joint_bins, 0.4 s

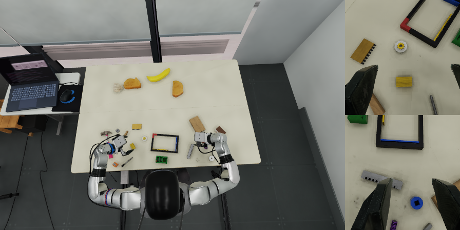R joints -23 -65 11 -2 14 16 78, 266 -180 127, 15 63 -76, 99 -14 8, 45. L joints -16 64 -1 -6 -23 31 -71, 269 198 141, 32 -65 -69, -90 -44 0, 82. Camera 68 -35 1104, 35 -2 -94, -7 -100 0

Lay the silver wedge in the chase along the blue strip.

97 123 171 150 116 75 137 139 128 128 128 128 128 128 128 255
